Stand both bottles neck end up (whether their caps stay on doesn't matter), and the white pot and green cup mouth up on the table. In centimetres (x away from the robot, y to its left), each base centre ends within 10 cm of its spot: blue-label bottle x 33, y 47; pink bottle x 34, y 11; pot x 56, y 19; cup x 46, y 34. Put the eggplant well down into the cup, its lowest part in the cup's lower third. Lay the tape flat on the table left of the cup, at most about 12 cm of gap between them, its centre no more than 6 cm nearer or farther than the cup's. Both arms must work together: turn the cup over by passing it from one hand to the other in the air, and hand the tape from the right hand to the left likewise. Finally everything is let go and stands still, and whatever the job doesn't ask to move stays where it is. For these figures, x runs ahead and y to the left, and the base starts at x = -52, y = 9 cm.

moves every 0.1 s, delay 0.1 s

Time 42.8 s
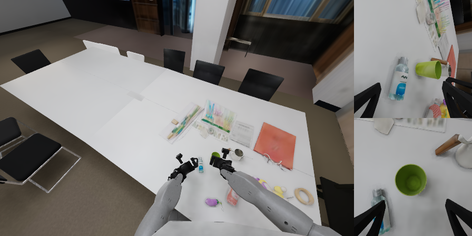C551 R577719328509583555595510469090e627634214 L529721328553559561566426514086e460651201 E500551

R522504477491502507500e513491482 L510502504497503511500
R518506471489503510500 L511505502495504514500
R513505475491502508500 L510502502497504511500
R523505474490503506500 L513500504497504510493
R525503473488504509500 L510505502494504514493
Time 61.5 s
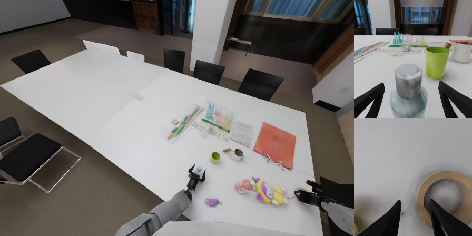C551 R708743280510591540597500474043e653610208 L543730322550498586586500450078e459651226 E500551

R501513507 L479491474e467501468
R497507506 L479498480e476500474
R500504502 L484502483
R502503501 L492499485
R504502499499500499460 L496494493
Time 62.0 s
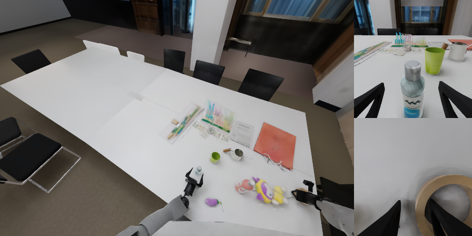C551 R708748281511591540596500473043e648616214 L536726313550499587587500450078e449651217 E500551

R503500501500501499460 L497499497
R500500502500500500472 L497502499
R500500501500500500483 L498502500
R501500501500500500483 L498502500
R500500501501500500483 L498502500
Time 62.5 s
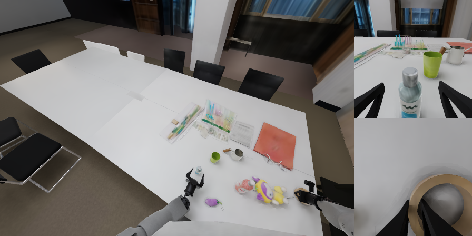C551 R709748282512591540596499473018e648616214 L537724313550498587587500450078e447651216 E500551

R501494500 L498502500
R501489499
R500486498
R507483497
R509484497
